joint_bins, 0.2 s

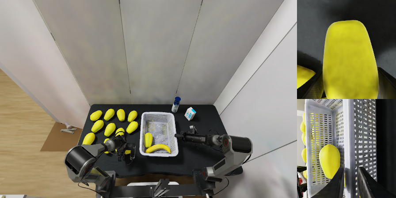R joints -8 95 -22 95 53 -79, 260 -166 104, 38 76 -52, -3 -55 -83, 14. L joints -35 84 -27 17 33 44, 183 223 57, 15 8 -99, -99 4 -15, 64. Camera -125 70 977, 64 -3 -76, -2 -100 3

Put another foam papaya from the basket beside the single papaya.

128 128 128 128 128 128 14 129 132 130 131 122 125 115
